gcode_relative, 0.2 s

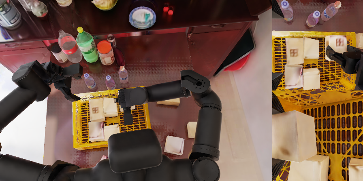R 427 20 152, 34 2 -94, -4 100 1, 85. L 433 238 332, 0 -34 -94, -100 0 0, 103. Camera 17 -20 1313, 37 -2 -93, -9 -100 -2

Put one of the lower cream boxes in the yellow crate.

T1 G91 G1 X0.4 Y-0.2 Z-29.0 A0.0 B0.0 C0.0 S78.7
T2 G91 G1 X0.0 Y0.0 Z0.0 A0.0 B0.0 C0.0 S102.6
